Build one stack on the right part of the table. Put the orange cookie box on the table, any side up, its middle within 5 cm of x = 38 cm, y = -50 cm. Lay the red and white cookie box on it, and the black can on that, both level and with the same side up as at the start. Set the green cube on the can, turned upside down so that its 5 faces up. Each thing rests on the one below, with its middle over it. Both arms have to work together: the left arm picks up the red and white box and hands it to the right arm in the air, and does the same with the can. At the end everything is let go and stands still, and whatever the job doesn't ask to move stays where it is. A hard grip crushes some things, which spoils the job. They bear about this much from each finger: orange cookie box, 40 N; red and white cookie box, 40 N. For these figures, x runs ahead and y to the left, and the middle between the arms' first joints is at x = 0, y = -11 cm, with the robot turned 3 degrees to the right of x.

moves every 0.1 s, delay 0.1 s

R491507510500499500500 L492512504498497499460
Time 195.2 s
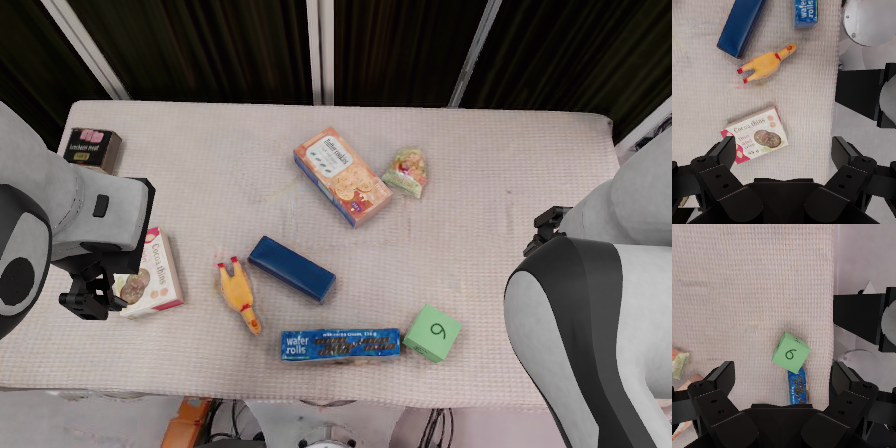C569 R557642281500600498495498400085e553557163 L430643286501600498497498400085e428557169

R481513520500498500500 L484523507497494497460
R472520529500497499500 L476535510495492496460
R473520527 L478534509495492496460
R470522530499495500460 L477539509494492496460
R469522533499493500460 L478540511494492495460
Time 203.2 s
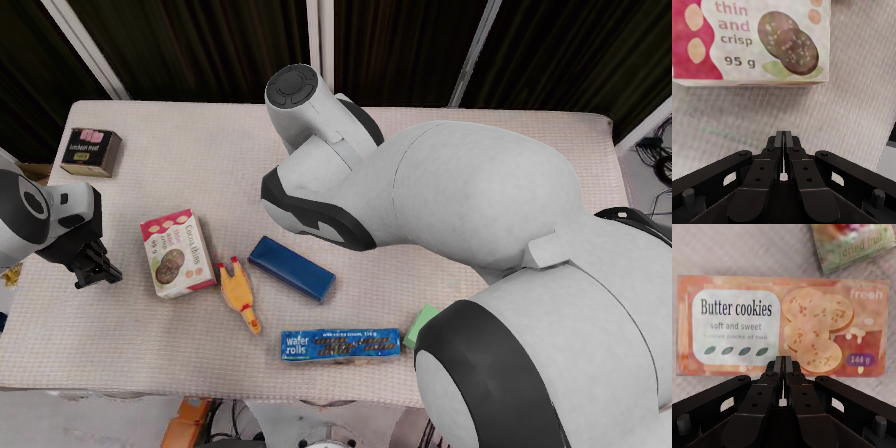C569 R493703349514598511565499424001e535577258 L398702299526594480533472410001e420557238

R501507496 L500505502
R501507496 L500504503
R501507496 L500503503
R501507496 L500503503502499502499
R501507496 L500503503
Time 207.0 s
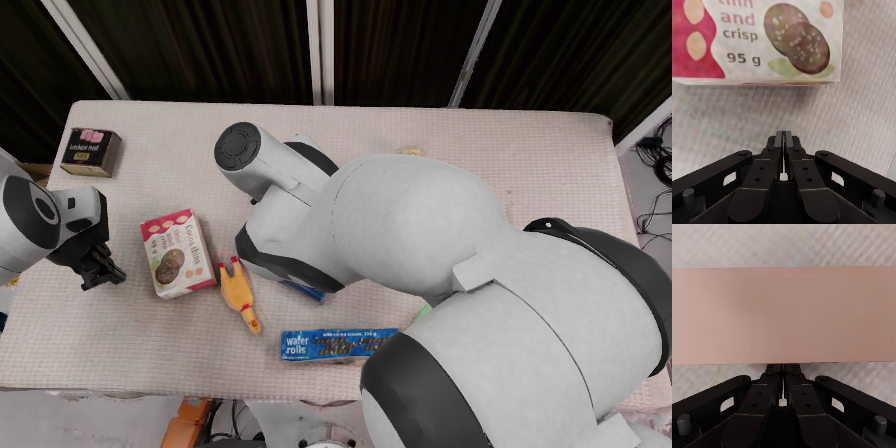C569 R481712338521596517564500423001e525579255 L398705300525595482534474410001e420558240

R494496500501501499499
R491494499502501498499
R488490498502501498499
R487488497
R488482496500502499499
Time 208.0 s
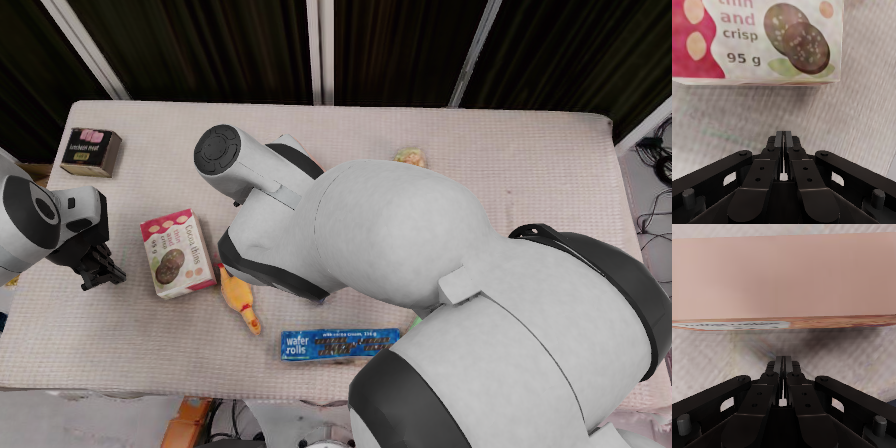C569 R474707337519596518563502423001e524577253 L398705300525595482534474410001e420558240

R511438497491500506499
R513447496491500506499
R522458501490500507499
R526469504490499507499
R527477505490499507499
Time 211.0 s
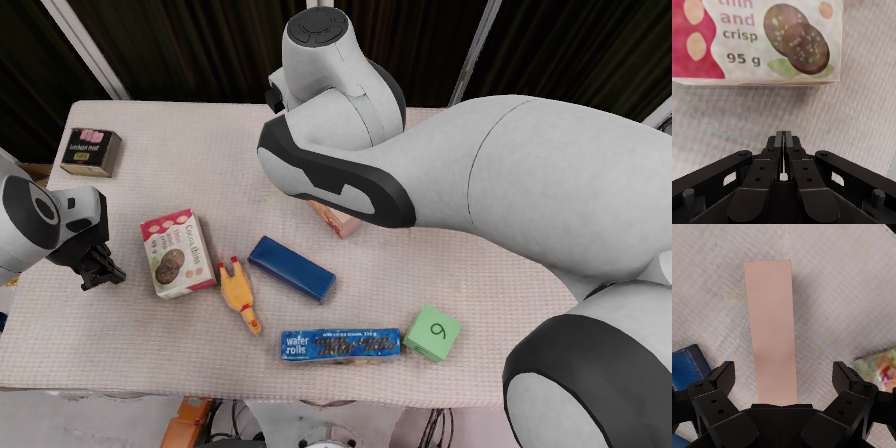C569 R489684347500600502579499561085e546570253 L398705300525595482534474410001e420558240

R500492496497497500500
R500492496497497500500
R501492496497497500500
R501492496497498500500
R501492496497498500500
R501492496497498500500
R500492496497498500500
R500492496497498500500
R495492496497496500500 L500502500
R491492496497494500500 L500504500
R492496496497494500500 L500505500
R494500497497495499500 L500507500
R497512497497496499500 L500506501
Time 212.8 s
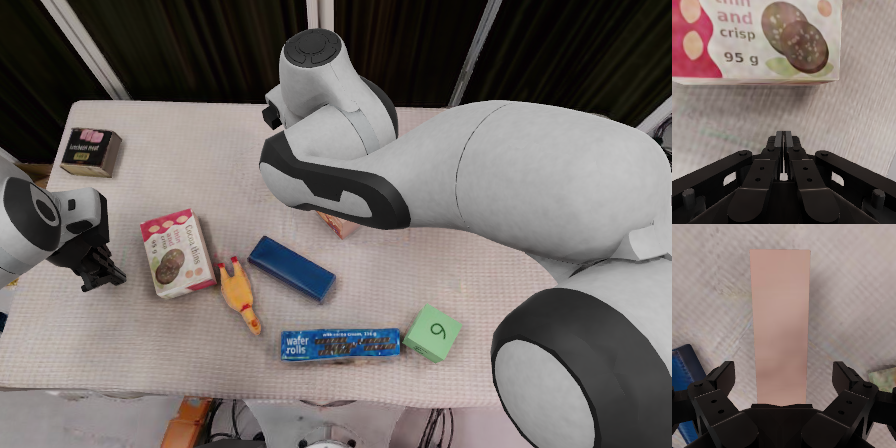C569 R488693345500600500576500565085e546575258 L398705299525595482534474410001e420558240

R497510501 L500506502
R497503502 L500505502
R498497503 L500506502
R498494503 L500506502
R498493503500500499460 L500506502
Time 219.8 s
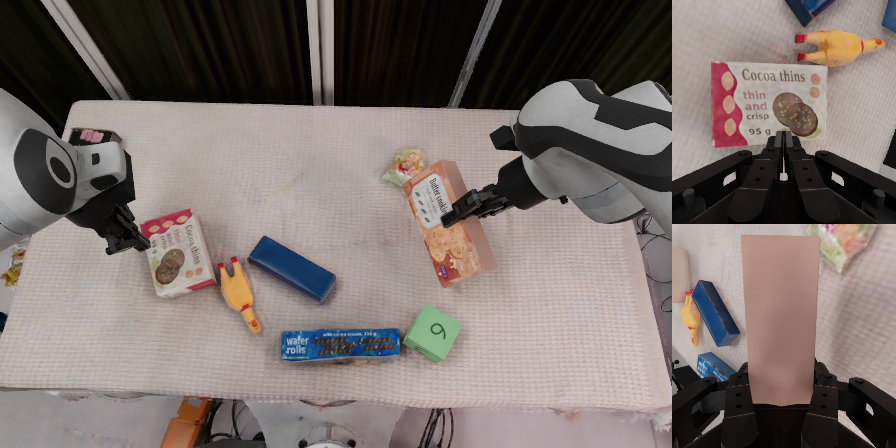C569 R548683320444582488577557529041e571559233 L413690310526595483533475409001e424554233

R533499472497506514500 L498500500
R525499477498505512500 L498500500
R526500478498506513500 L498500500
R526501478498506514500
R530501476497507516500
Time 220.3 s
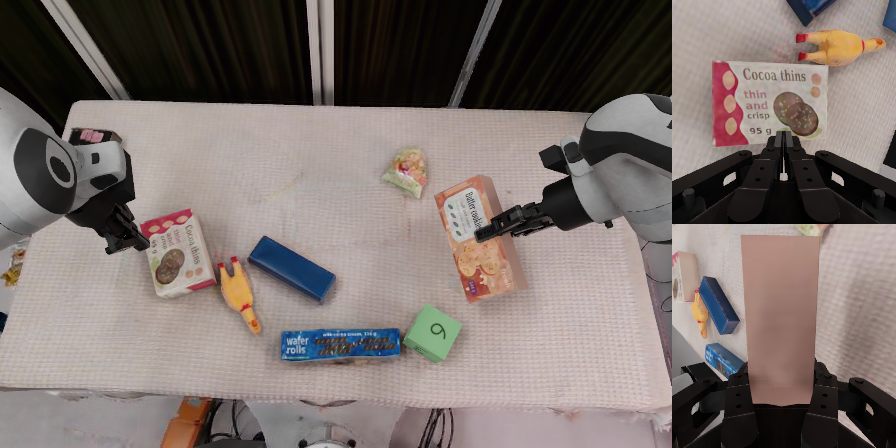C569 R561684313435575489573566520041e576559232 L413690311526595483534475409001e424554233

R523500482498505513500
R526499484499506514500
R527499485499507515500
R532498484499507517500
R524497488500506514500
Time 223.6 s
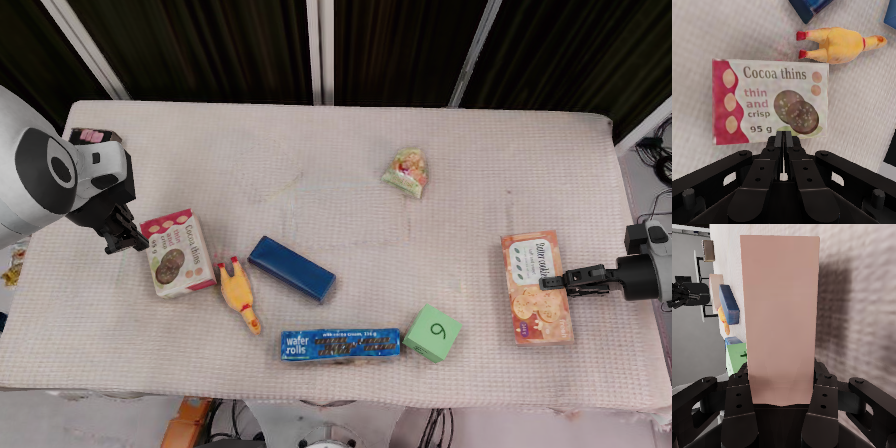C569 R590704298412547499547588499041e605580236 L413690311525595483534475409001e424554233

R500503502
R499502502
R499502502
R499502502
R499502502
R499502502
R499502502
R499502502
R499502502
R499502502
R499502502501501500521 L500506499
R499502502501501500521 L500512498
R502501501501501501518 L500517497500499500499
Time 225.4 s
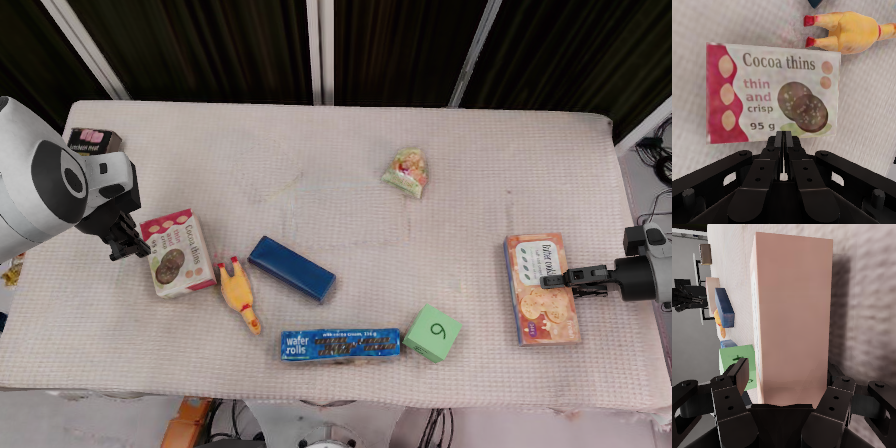C569 R592708299412548500548588499062e607582237 L411697310523596482535475410001e424556237

R520493497 L505513501501500497499
R521494497 L505511501501500497499
R522495496 L505509500501500497499
R523496496 L504508500502501497499
R523494496 L504507500502501497499
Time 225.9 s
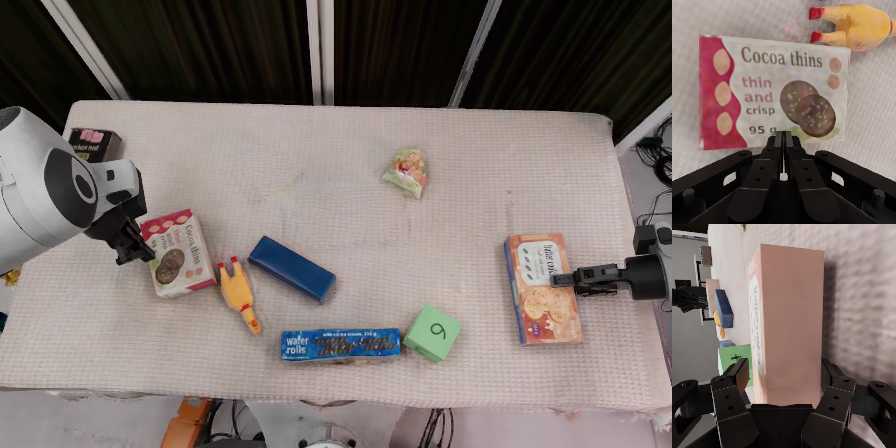C569 R596708299412547501547588500062e609584237 L411702309523596482536474410001e424558241

R523492496 L504507499502501497499
R523490496 L504506499502500497499
R523489495 L504506499502500497499
R517474495 L504505499
R511459495 L504505499
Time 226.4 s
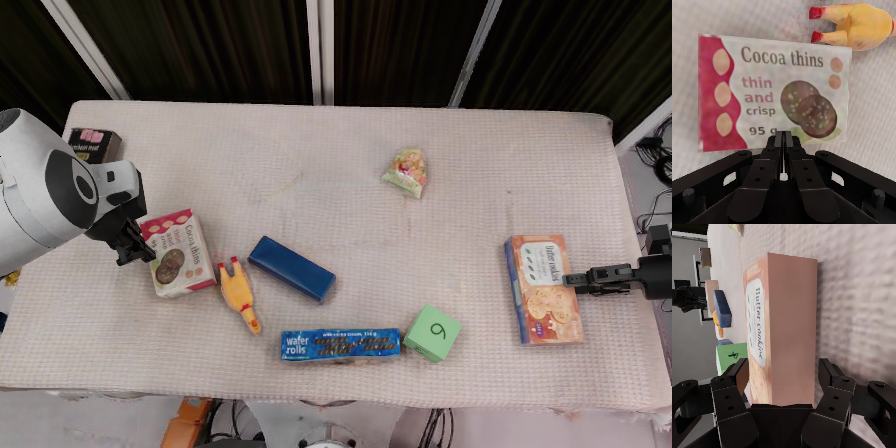C569 R601708299412548501548588500062e610586237 L411702309523596482536474410001e424558241

R505453495 L504505499
R503443494498498501524 L504505499
R501439494498499501524 L504505499
R500440494499499501521 L504505499
R499451494499499501512 L504505499
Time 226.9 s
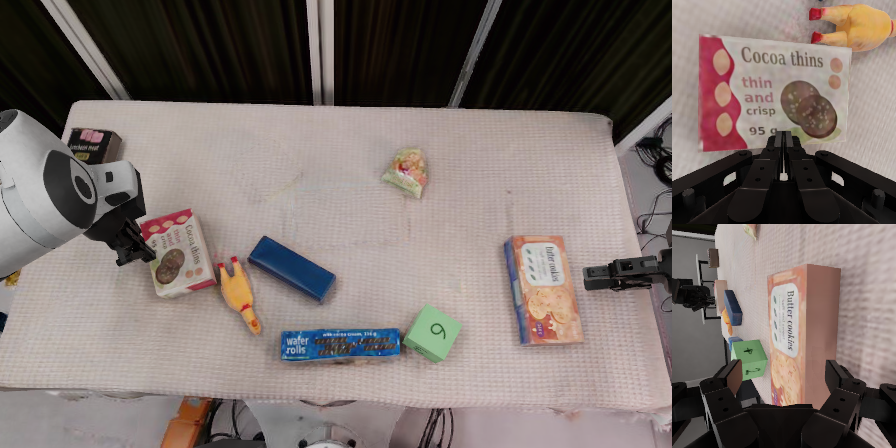C569 R605697300412548500548588501077e608581235 L411702309524595483535475410001e424558241

R497457493 L504505499
R495461493 L504505499
R494464493 L504505499
R494465493 L504505499
R494466493 L504505499
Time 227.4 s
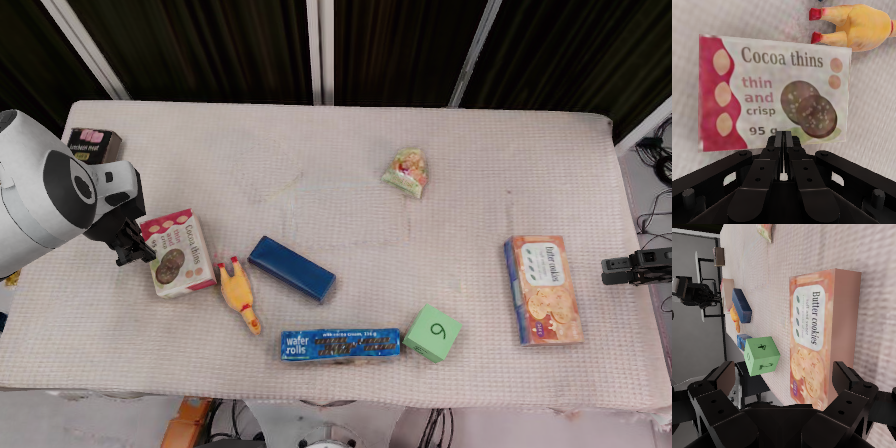C569 R607688300412548499548588501085e605577233 L411702309524595483535475410001e424558241

R494468494 L504505499
R494468494 L504505499
R494469494 L504505499
R493469494 L504505499
R493472495 L504505499
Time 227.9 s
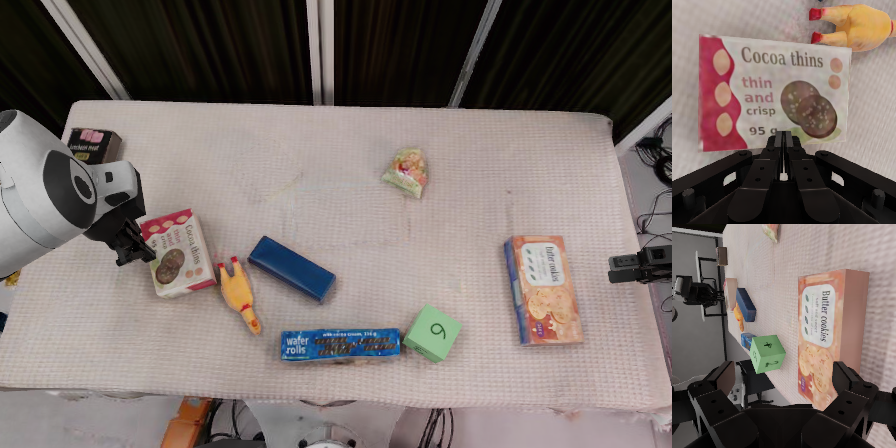C569 R607684300413548499548587501085e604575232 L411702309524595483535475410001e424558241

R493474495 L504505499
R493477495 L504505499
R492478495499501503500 L504505499
R492479495499501503500 L504505499
R492479495499501503500 L504505499
R493479495499501503500 L504505499
R493479495 L504505499
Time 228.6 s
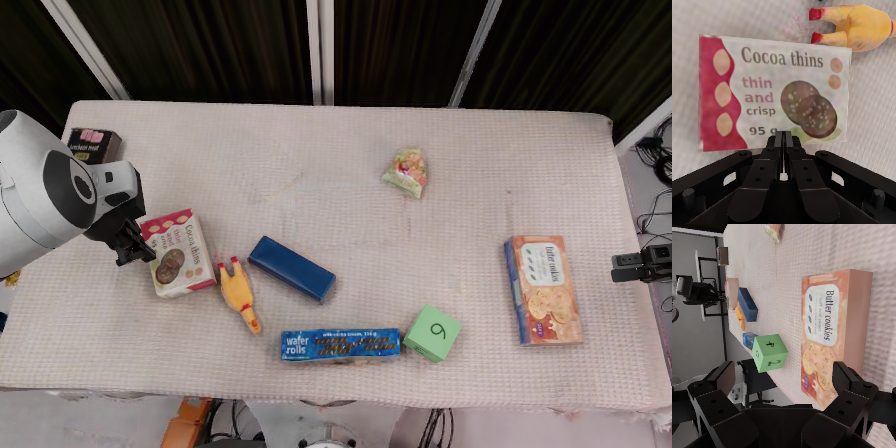C569 R607682300412548499548588501085e603574231 L411702309524595483535475410001e424558241

R494482495 L504505499
R494485496 L504505499
R494486496 L504505499
R494487496 L504505499
R494487496 L504505499
R494487496 L504505499
R494487496 L504505499
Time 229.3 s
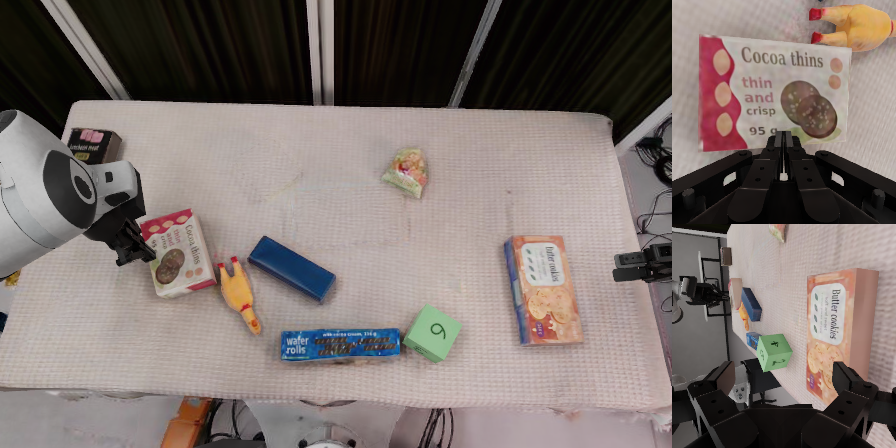C569 R607680299412547499547588501085e603574231 L411702309524595483535475410001e424558241

R495489496 L504505499
R496492497 L504505499
R498496498 L504505499
R499499499 L504505499
L504505499
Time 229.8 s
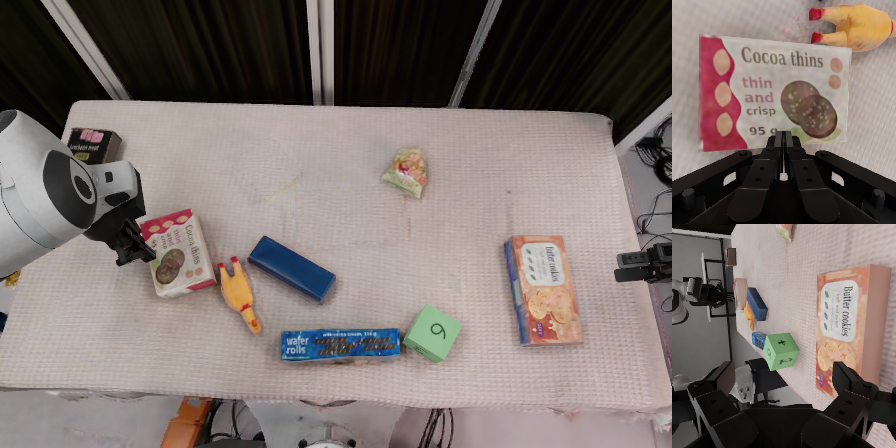C569 R605677298411546499546589500085e601572229 L411702309524595483535475410001e424558241

R500502500 L504505499
R501503501 L504505499
R501502501 L504505499
R501502501 L504505499
R501502502 L504505499
R501502502 L504505499
R501502502 L504505499
R501502501 L504505499
R501502501 L500506496
R501502501 L496506493501499497499
R501502501 L493506491502499496499
R501502501 L490506490502499496499
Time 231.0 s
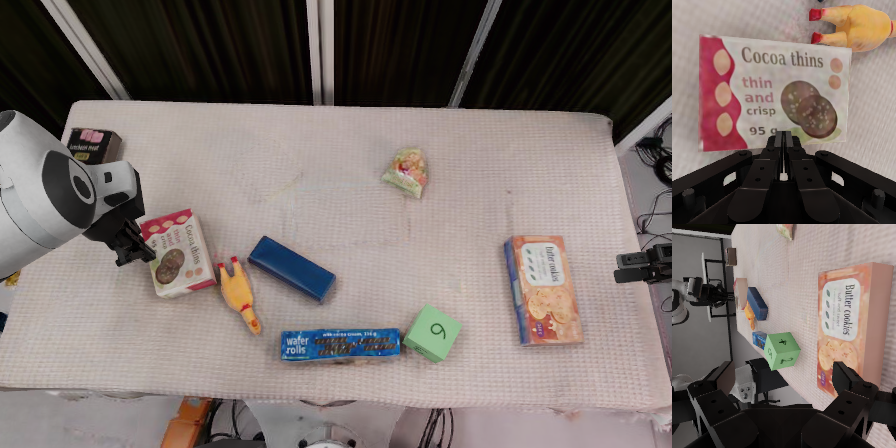C569 R605677298411546499546589500085e601571229 L411702309525595483536475410001e423558241

R501502501 L488505489502499496499
R501502501 L487505489501499496499
R501502501 L487505489501500496499
R501502501 L488505489501500496499
R501502501 L488506488500500497499
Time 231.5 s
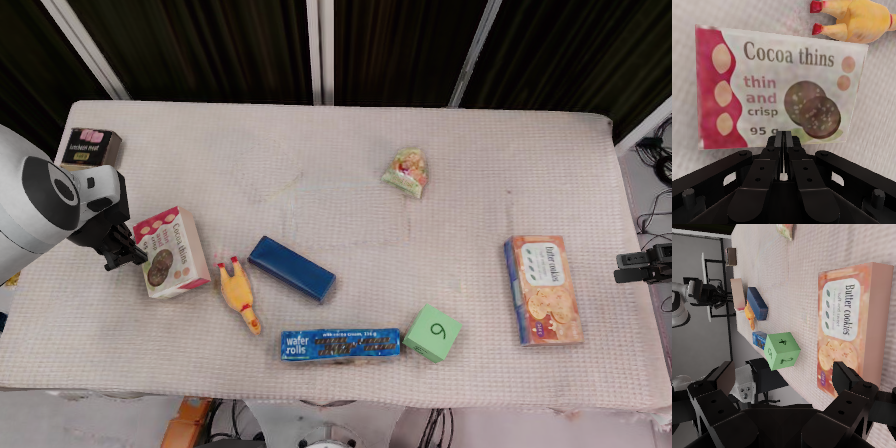C569 R605677298411546499546589500085e601571229 L407702308529595486536476410001e422558240

R501502501 L487507488
R501502501 L487509488500500497499
R501502501 L488512488500500496499
R501502501 L490514489500500496499
R502502502 L492516490500499495499
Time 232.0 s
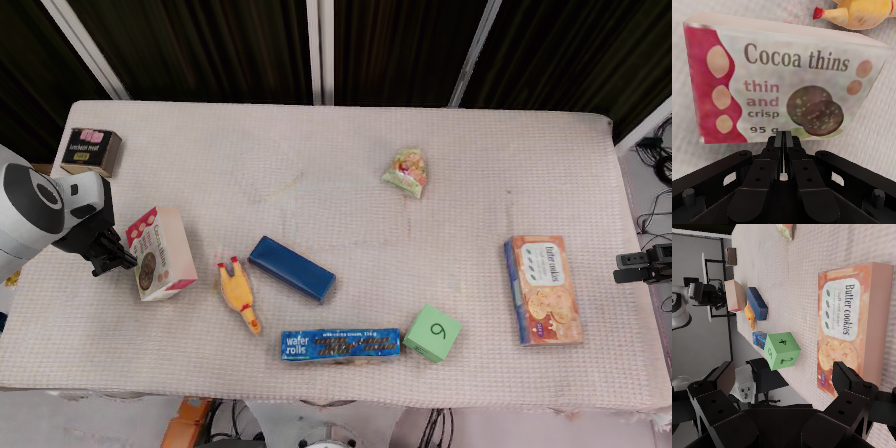C569 R605677298411546499546589500085e601571229 L403703306531594487536476410001e420558241

R502501502 L495517492500500496499
R502501502 L497516495500500497499
R502500502 L497514498
R502500502 L497510501
R502500502 L494505503502500497499
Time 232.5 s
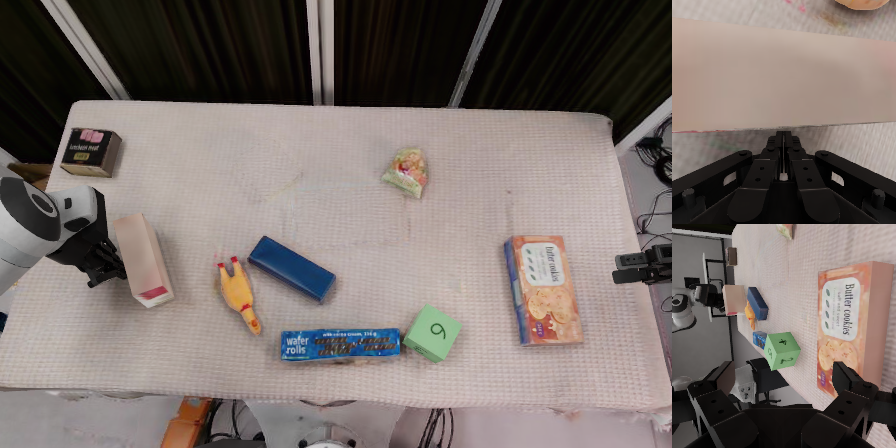C569 R605677298411546499546589499085e601572229 L400709303533593487536474410001e418560244

R502500502 L491502504502500496499
R502500502 L488498504502500497499
R502500502 L486494504502500497499
R502500502 L486487503501500498499
L486481501500501499499
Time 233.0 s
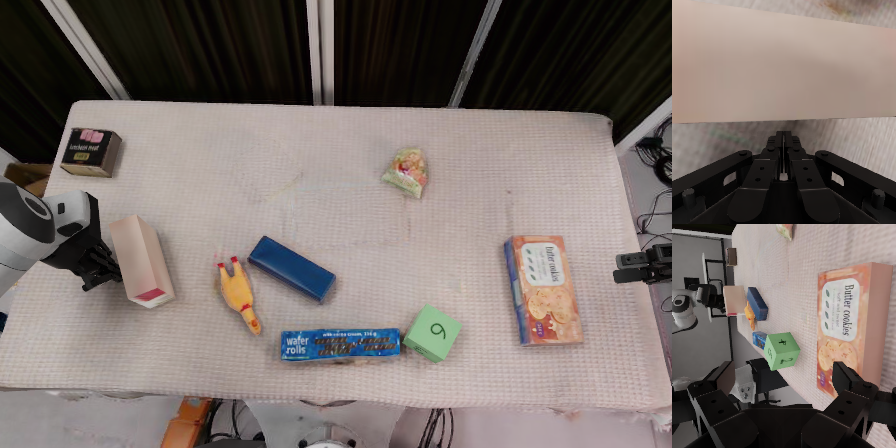C569 R605677298411546499546589500085e601572229 L397710302534593488536475410001e416561245

L489462500503502503499
L491443498506503507499
L501429499510503512499
L512423497512502516499
L527437498510501516499
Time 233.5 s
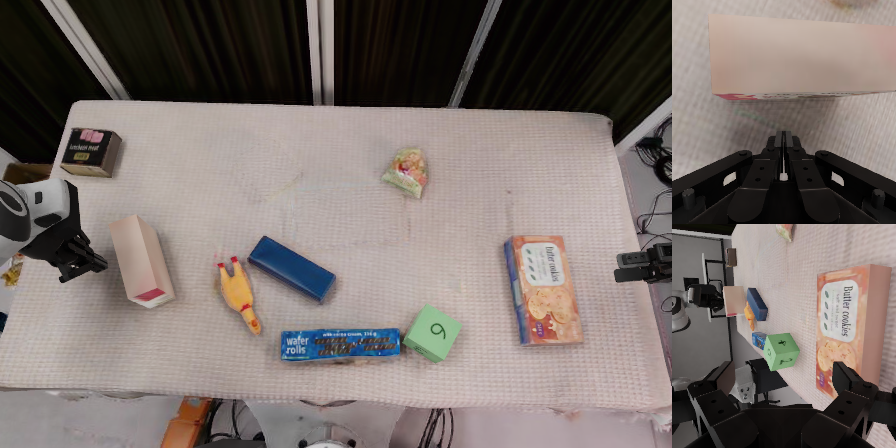C569 R605677298411546499546589500085e602572229 L391699305525596493536484408001e418557236

L536454497507500514499
L537471498504500512499
L526485496502499508499
L519490497501499507499
L513492498500499506499
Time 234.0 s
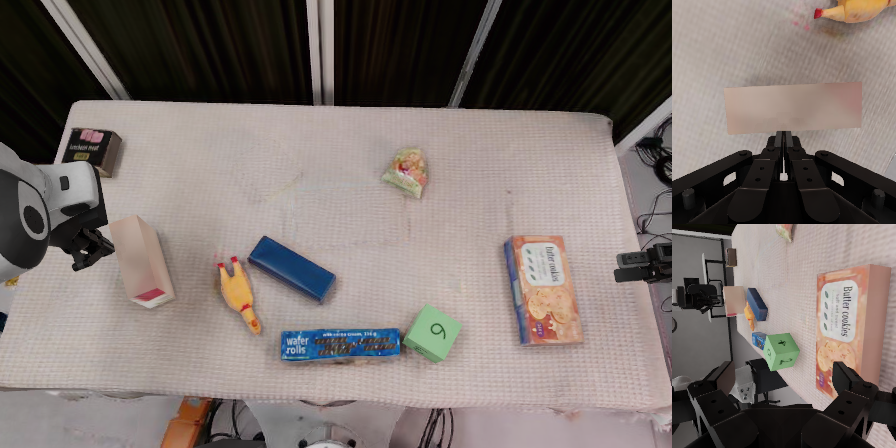C569 R606677298411546499546589500085e602572229 L401685307510599500536496407001e424550218

L512491499500499506499
L512490500500499505499
L512490499500499505499
L510490499501499505499
L510490498501499505499
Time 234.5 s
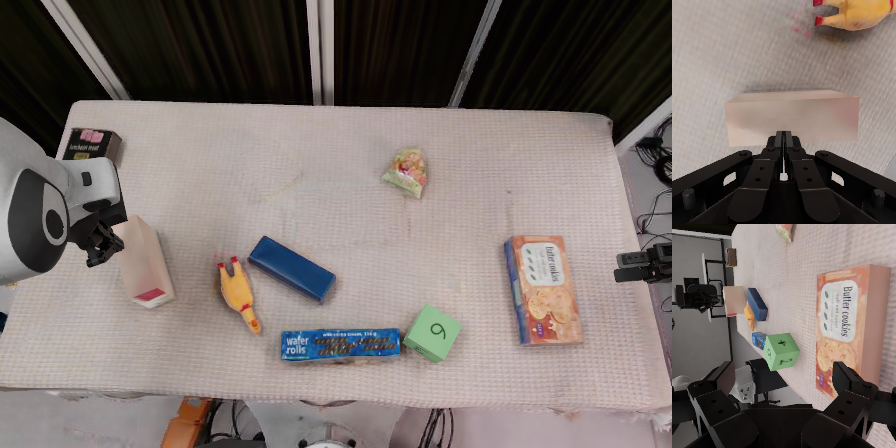C569 R606677298411546499546589500085e602572229 L405683308505600499536498407001e425550217

L510490498501499505499
L508491497500499504499
L505493496500522503540
L502494495500544502540
L501495495500562501540
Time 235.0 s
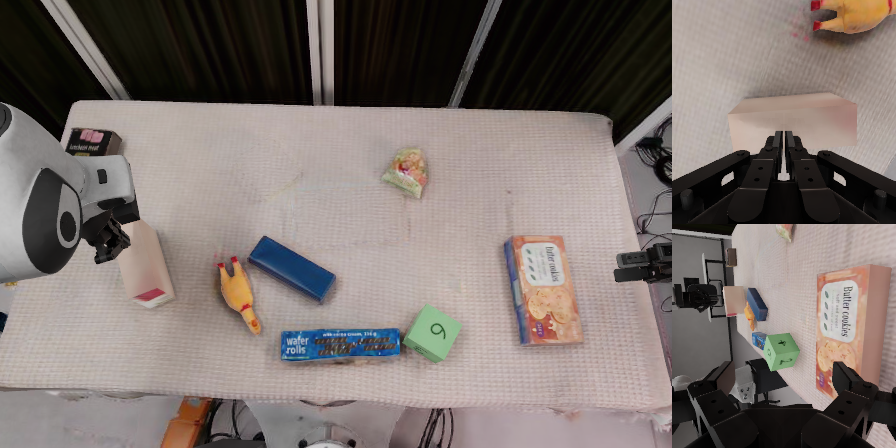C569 R605677298411546499546589500085e602572229 L408682309501600500526500404009e426550216

L499495494500571500540
L498495494500575500540
L498495494500577500540
L499494494500578501540
L499494495500578501535
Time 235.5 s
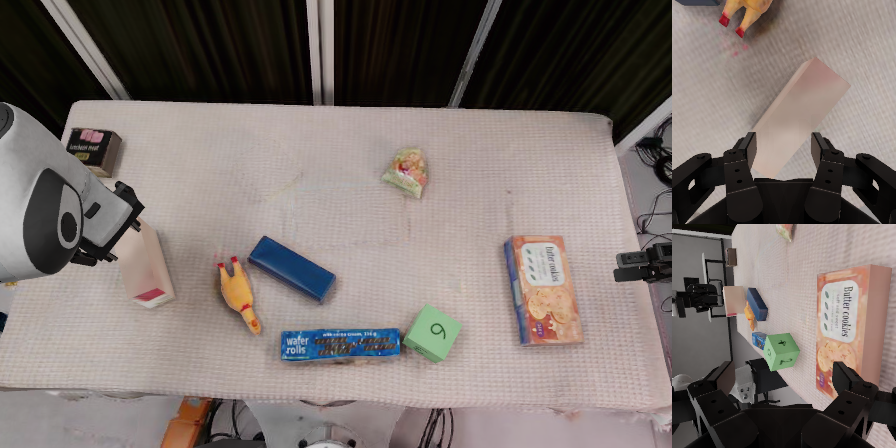C569 R605677298411546499546589500085e602572229 L408682309501600500451500413050e425550216

L500494495500556501526
L500494495500533500517
L499494494500516500508
L499494494500508500500
L499494494500504500500
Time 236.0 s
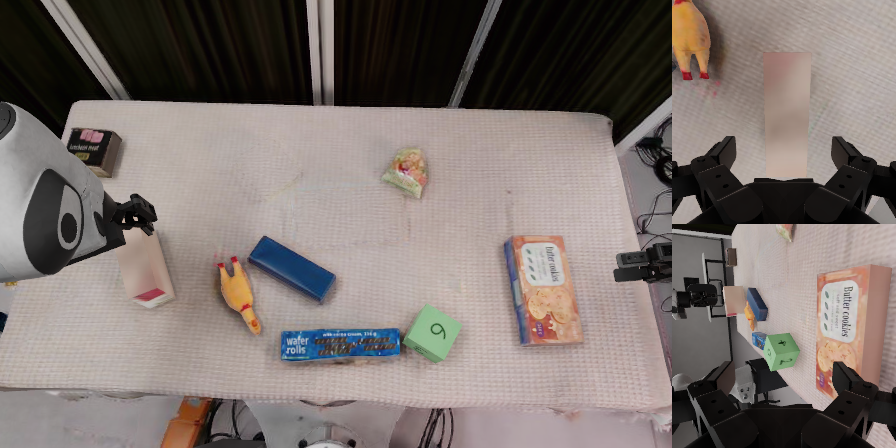C569 R605677298411546499546589500085e602572229 L408682309500600500408500460085e425550216

L500494494
L500495494
L500495494
L500495494
L500495494
L500495494
L499495495
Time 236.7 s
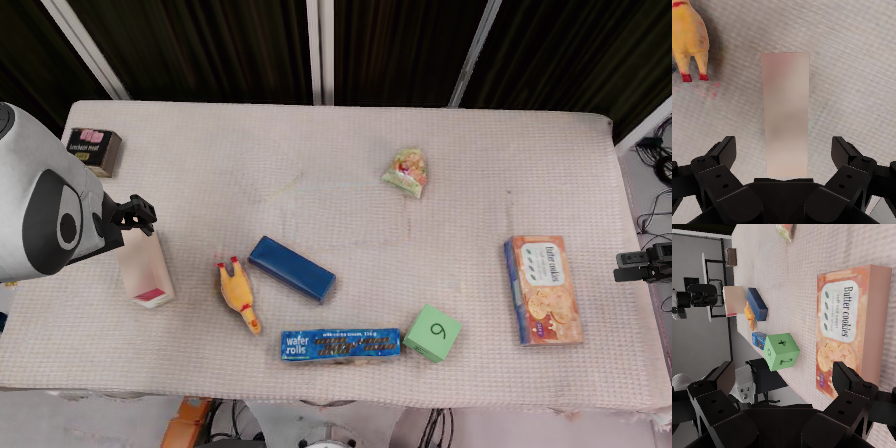C569 R605677298411546499546589500085e602572229 L408682309500600500408500462085e425550215

L499495495
L500497496
L500498497
L500499498
hold
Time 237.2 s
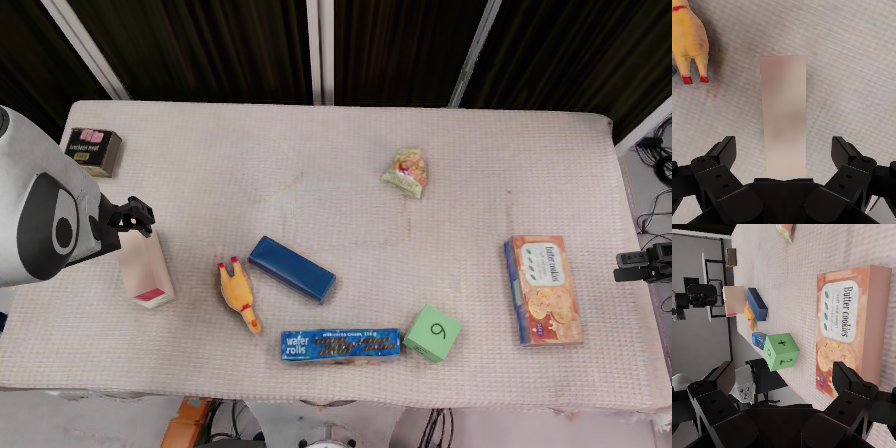C569 R605677299411546499546589500085e602572229 L408681308500600501407500463085e424550213

hold
hold
hold
hold
hold
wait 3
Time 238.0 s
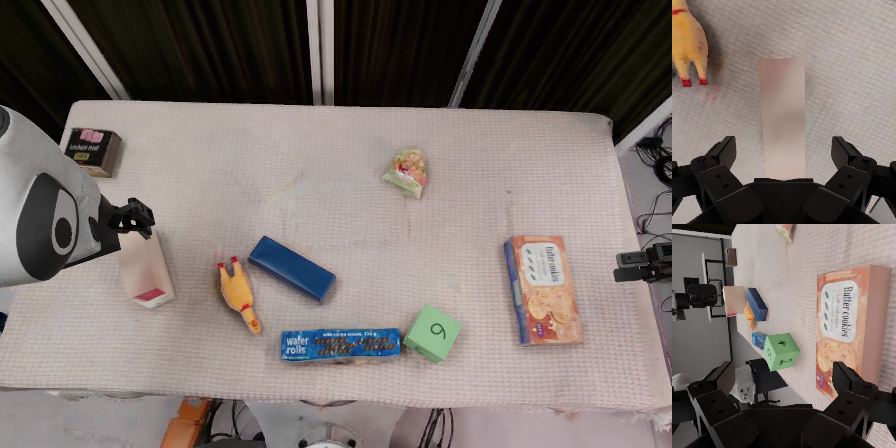C569 R605677299411546499546589500085e602572229 L408681307500600500407500463085e424550213

L500500498500498500500
L501500495500497500500
L501507495500497500500
L501515496500497500500
L501526496500497500500
L501537499501497501500
L501545501501497501500
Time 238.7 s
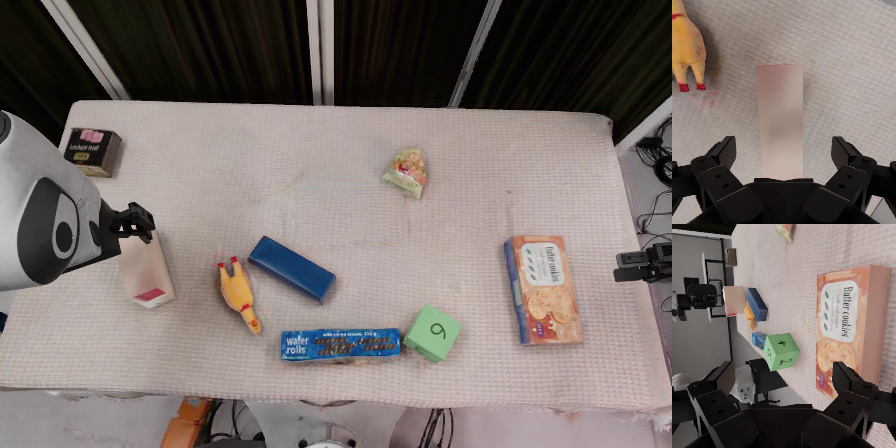C569 R605677299411546499546589500085e602572229 L408683306500600499407500463085e424550214

L502550503501497500500
L502543504501497500500
L502536505502497499500
L501526505502498499500
L501518505502498499500
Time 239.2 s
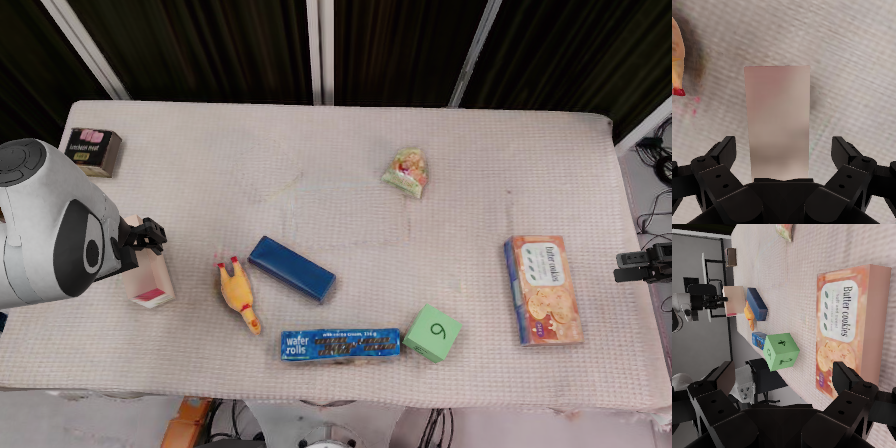C569 R605677298411546499546589500085e602572229 L408696305499600498407498462085e425552225

L501512505
L501509505502498499500
L502507505502498499460
L502507505502498499460
L502507505502498499462
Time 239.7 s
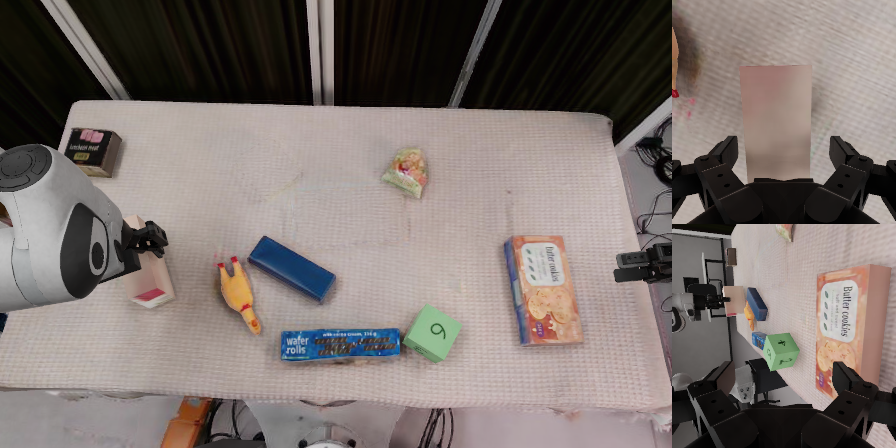C569 R605677298411546499546589500085e602572229 L408698305499600498408498462077e425552227

L502507505502498499472
L502507505502498499482
L501506504502499499492
L500506503
L500507502
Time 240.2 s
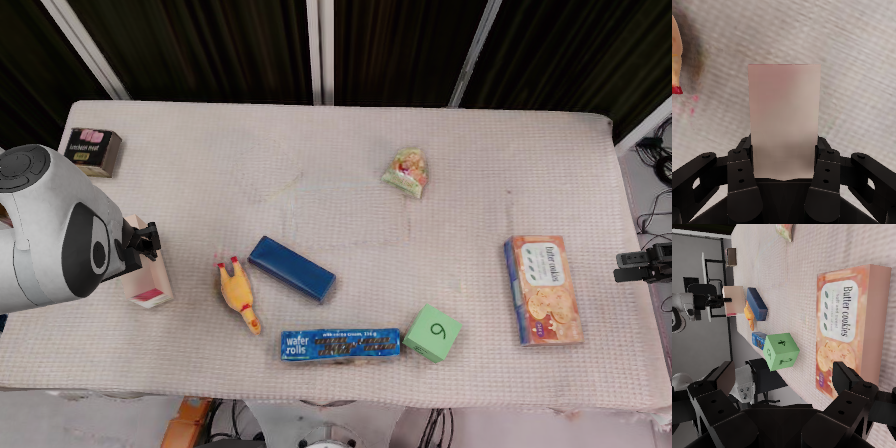C569 R605677298411546499546589500085e602572229 L408698305500600499408500461044e425552227

L500507502
L500506502
L500506501
L500506501
L500506501
L500506501
L500489501
L500471501
L500454501
L500438500
L498446499
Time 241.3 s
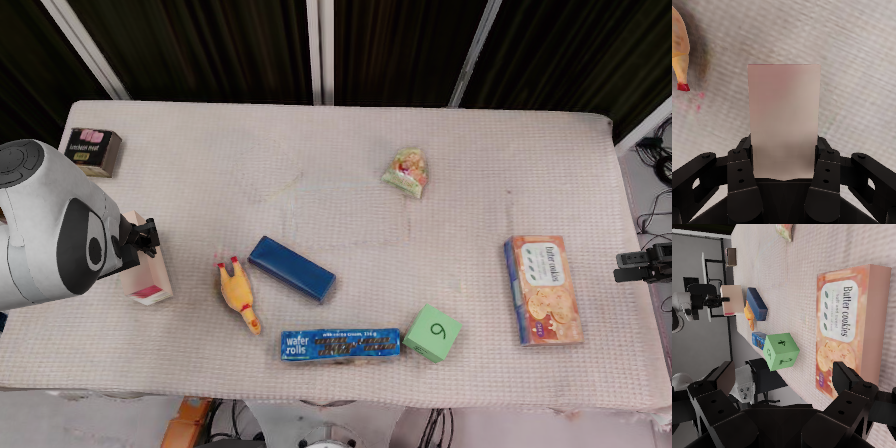C569 R605677298411546499546589500085e602572229 L409694307501600500408501462045e425552224

L497461497
L495478494
L494490493498498502500
L494495492498498502500
L494495493498498502500
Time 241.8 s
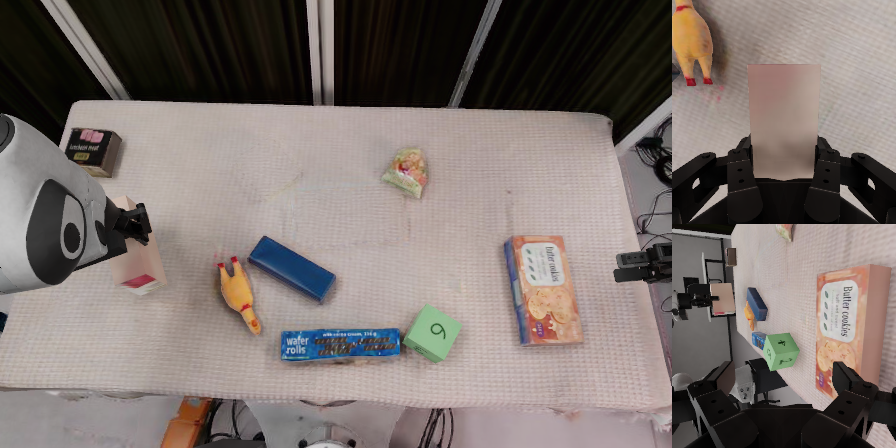C569 R605677298411546499546589500085e602572229 L410683308502600502407503462045e424550215

L494495493498498502500
L494495493498498502500
L494495493498498502500
L494495494498498503500
L494495494498498503500
L495494495499498502500
L496494496
L497494496
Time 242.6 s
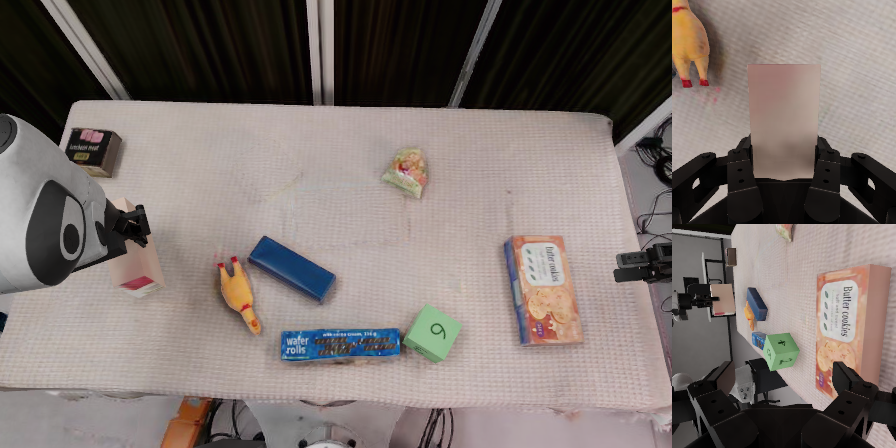C569 R605677298411546499546589500085e602572229 L409684307501600501408501462045e424550214

L497494496
L497494496
L497494496
L497494496
L498494497
L499495497
L500497498
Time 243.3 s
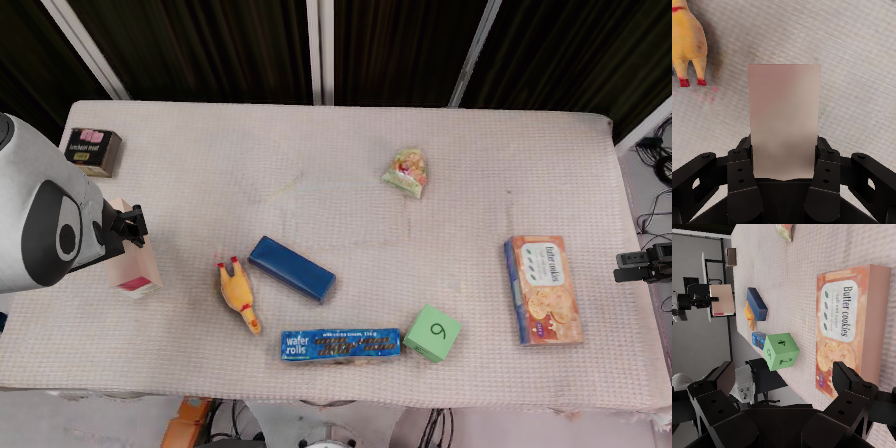C569 R605677298411546499546589500085e602572229 L408683306500600500408500461045e424550214

hold
hold
L501501498
hold
hold
hold
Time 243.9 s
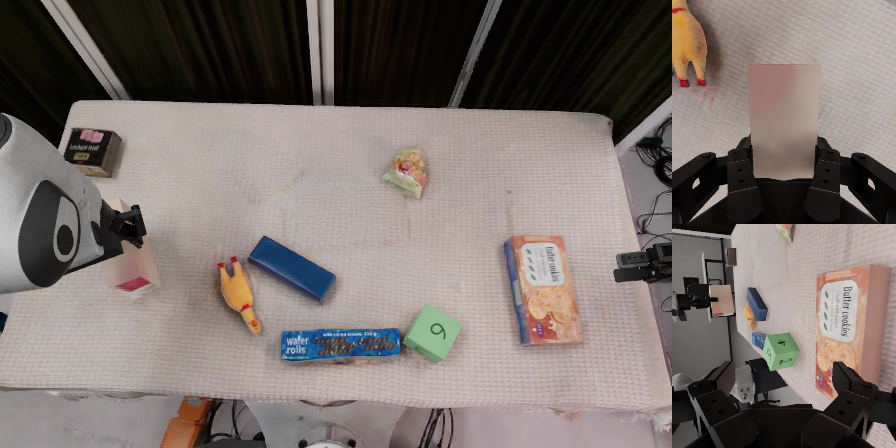C569 R605677298411546499546589500085e602572229 L408682306500600500408500461045e424550213

hold
L504490501501494497500
L507481502502488494500
L514478503502482490500
L519478504503478486500
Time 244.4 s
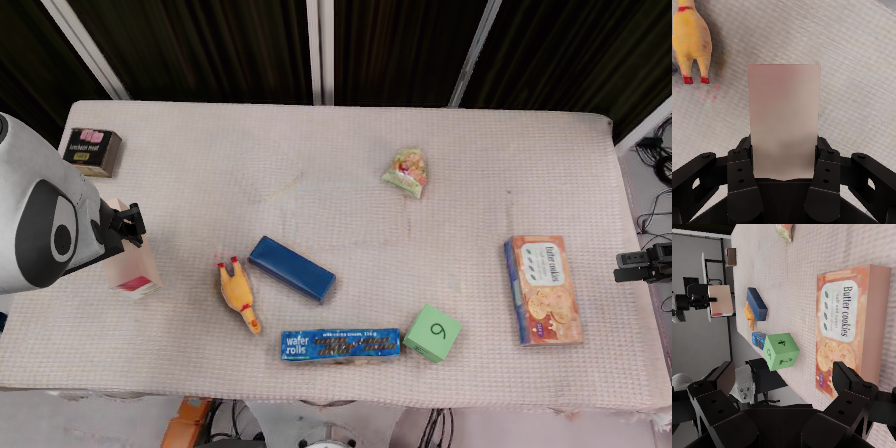C569 R605677298411546499546589500085e602572229 L409680306501600501411501455045e424550211

L523481505502476484500
L525484506501476484500
L526487506500476484500
L527488507499475483500
L528488507498475483500
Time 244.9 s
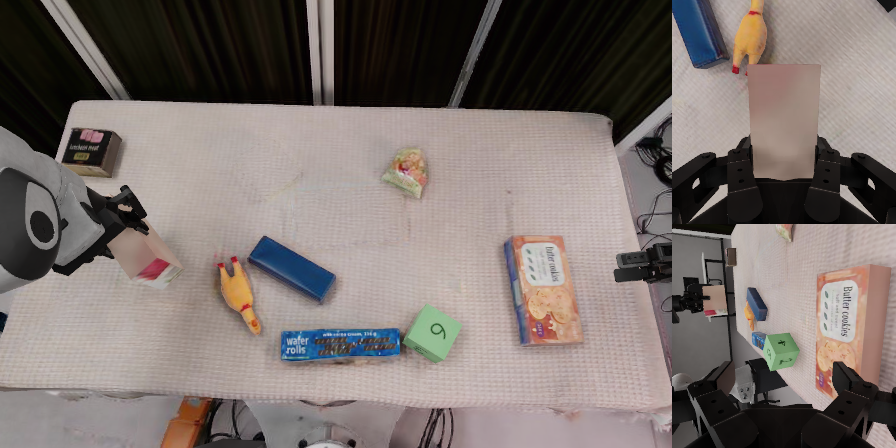C569 R605677298411546499546589500085e602572229 L415674306517598505429516431045e424549205

L529488508497476482500
L528488508496476482500
L528487509496476482500
L527487510495477482500
L527486511494477481500
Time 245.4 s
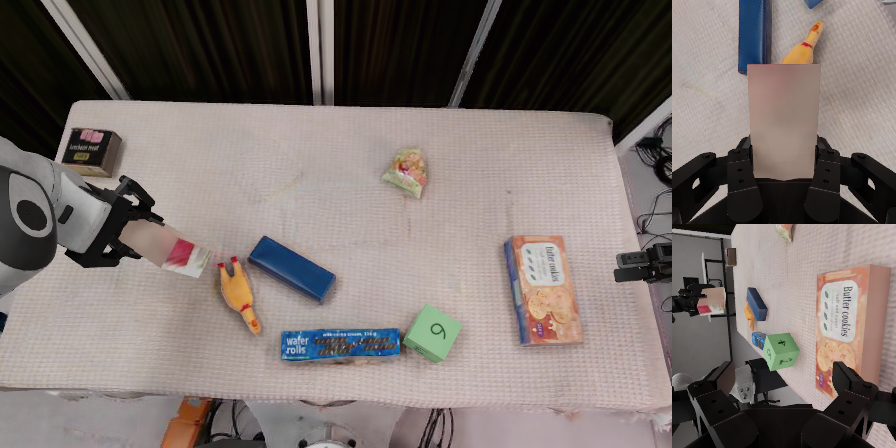C569 R605677298411546499546589500085e602572229 L424670307533594508456523413045e424549203

L527485511493477481500
L526485512493478481500
L526485513492478481500
L526485513491478481500
L526485514490479481500
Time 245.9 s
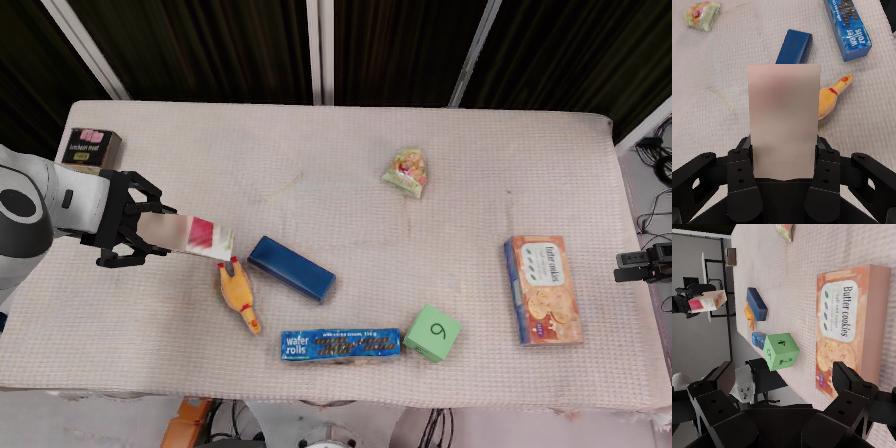C569 R605677298411546499546589500085e602572229 L432667308547588511483520404045e423549202

L526485514489479481500
L526485515488480480500
L525486515487480480500
L524486516486481481500
L523488516485482481500
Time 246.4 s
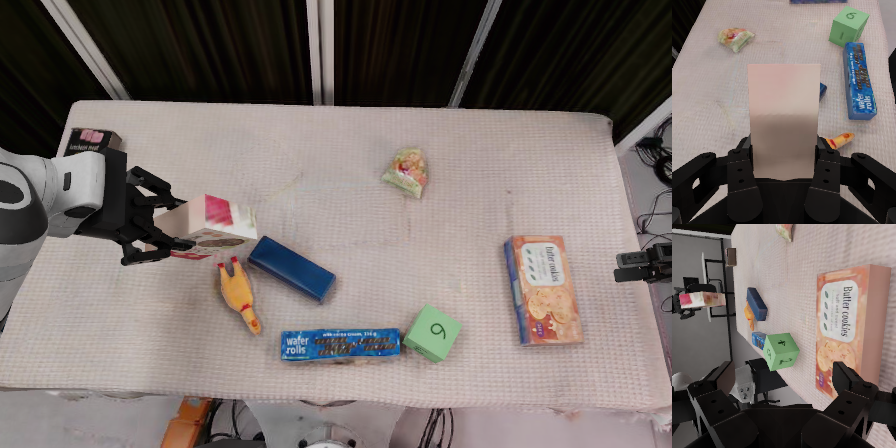C569 R605677298411546499546589500085e602572229 L442662308563577512514504401045e423549202

L523489517485483481500
L523489518484483481500
L523490518483484481500
L523490519482484481500
R490488502500501502500 L520491519484487483500
